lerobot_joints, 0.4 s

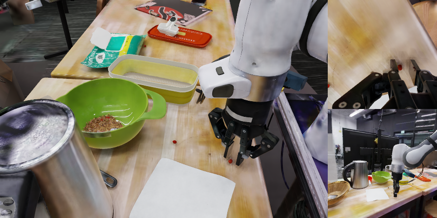R joints 32 -21 0 -154 1 133 -21, 335 209 20, 0 1 -100, -79 62 0, 24. Camera 456 563 439, 5 -76 -65, -100 -6 0
{"j1.pos": 32.1, "j2.pos": -20.7, "j3.pos": -0.4, "j4.pos": -153.5, "j5.pos": 0.8, "j6.pos": 133.5, "j7.pos": -20.7, "grip.pos": 27}

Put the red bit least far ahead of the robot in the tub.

{"j1.pos": 32.1, "j2.pos": -18.7, "j3.pos": -0.5, "j4.pos": -153.0, "j5.pos": 0.7, "j6.pos": 134.2, "j7.pos": -20.8, "grip.pos": 27}
